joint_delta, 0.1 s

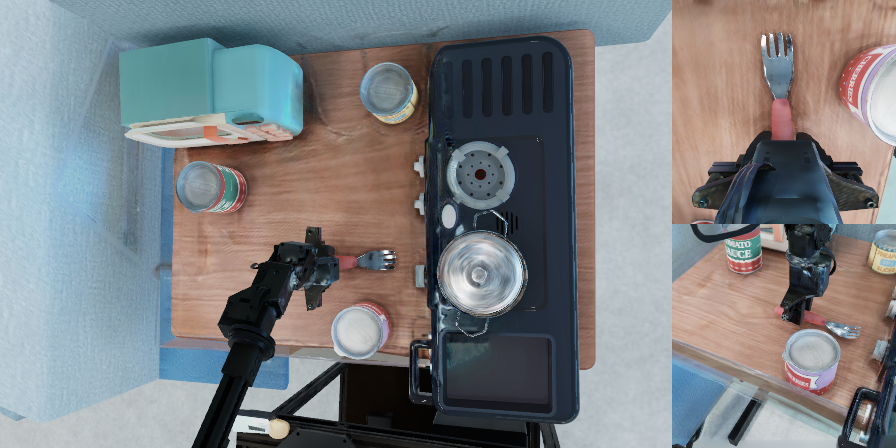R joints -3 11 26 3 48 83, 307 -10 29, 3 0 -100, -100 -5 -3, 21. Camera 357 -237 749, 1 28 -96, 5 -96 -28

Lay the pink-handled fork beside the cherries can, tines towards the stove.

R500500500500499500479
